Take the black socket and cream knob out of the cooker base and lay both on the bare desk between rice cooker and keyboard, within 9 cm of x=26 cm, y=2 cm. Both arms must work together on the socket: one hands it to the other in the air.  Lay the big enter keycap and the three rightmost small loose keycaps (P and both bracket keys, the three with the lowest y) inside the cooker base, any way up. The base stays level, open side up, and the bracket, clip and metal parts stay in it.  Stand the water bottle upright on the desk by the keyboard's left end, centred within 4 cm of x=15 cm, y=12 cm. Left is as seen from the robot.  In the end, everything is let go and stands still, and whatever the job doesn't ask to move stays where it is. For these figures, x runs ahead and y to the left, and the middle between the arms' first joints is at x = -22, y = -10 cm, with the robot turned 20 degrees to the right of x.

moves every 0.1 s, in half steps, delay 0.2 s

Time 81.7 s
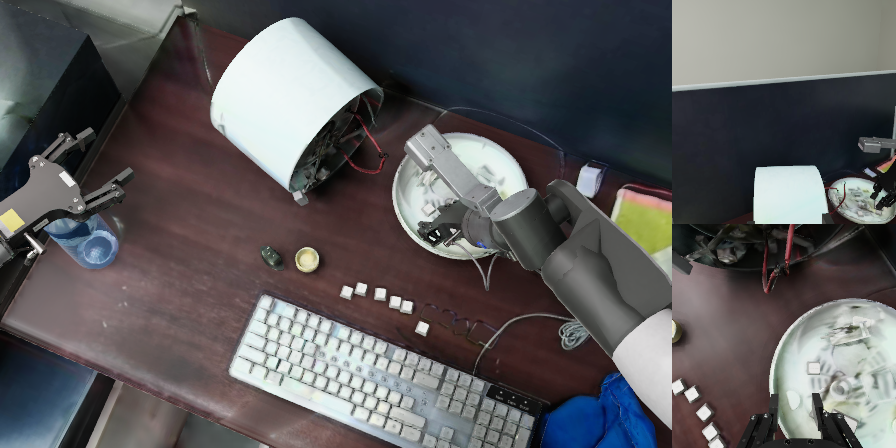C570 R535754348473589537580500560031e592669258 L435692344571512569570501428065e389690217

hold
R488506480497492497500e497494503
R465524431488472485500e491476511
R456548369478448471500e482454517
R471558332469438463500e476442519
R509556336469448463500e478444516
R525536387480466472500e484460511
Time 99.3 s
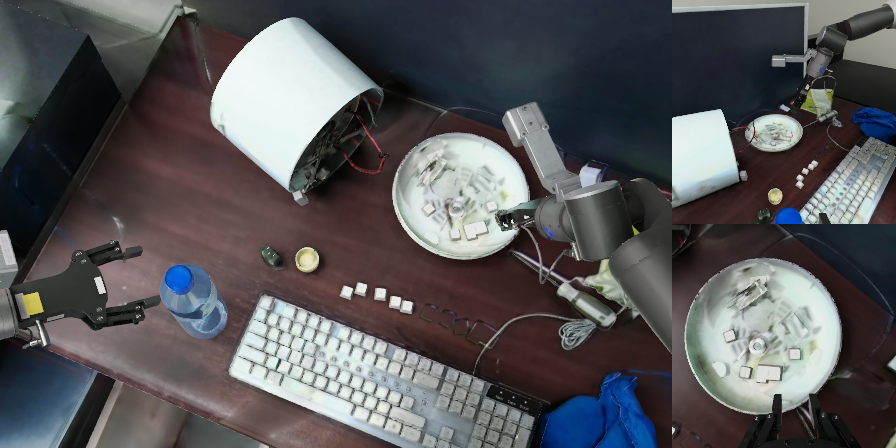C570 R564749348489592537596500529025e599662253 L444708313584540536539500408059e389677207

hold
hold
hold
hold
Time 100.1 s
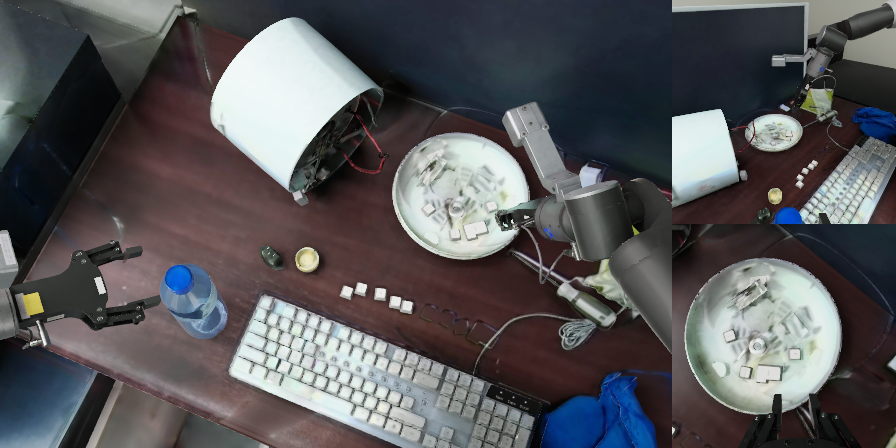C570 R564749348489592537596500529025e599662253 L444708313584540536539500408059e389677207

done
